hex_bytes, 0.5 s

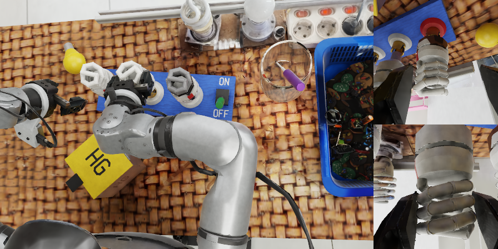R -236 700 208, -7 68 73, -100 -1 -8, 52. L -368 697 178, 20 92 34, -86 0 51, 68. Camera 853, -18 97 15, 98 18 0

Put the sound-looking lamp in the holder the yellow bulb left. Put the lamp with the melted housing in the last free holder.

8567FC84A800800800812800800800800800800217
